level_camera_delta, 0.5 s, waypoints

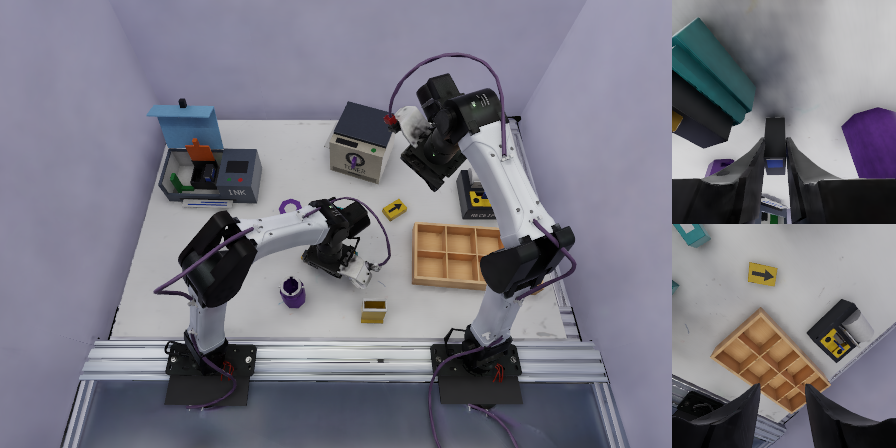R 215 698 482, -3 96 29, 69 -19 70, 47. L -53 925 386, -1 100 1, -46 0 -89, 20. Camera 957, -1 88 47, 100 1 0

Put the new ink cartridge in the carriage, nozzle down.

R500500500500499500499 L490440510500500500480
